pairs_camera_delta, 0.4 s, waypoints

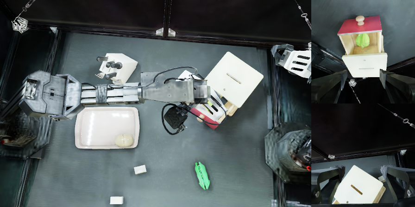R 353 -140 694, -16 -53 83, 95 14 28, 63. L 165 -25 750, 40 2 92, -65 -70 30, 55. Camera 911, 1 -31 -95

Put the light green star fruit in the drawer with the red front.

done
